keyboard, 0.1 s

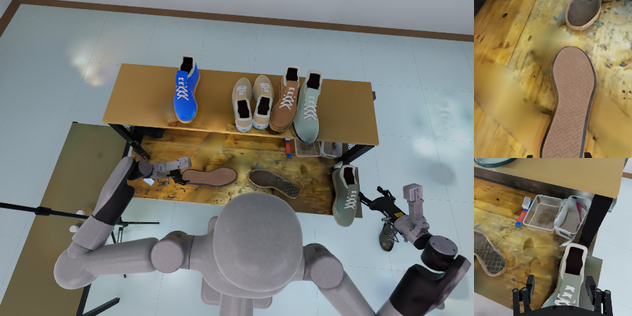R 508 805 157, -21 60 78, 97 0 26, 69. L -222 982 281, 48 85 20, 21 11 -97, 69. Camera 1067, 1 94 34, 100 -2 0

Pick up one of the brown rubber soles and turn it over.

L> d11 f4 s2 e4 j2
